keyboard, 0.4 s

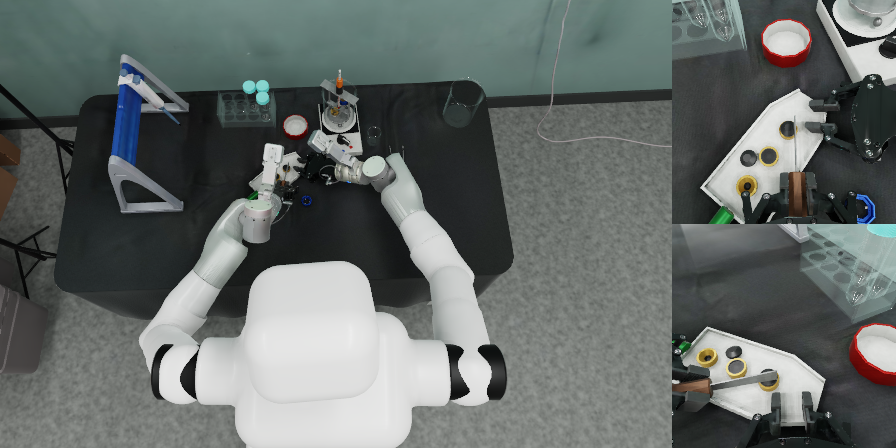R -96 1208 614, -81 46 35, 39 -1 92, 20. L -141 1185 542, 12 72 68, 98 0 -17, 16. Camera 1229, 0 94 34, 100 0 0

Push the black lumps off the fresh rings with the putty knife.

R> r1 L> a7 f7 w2 x16
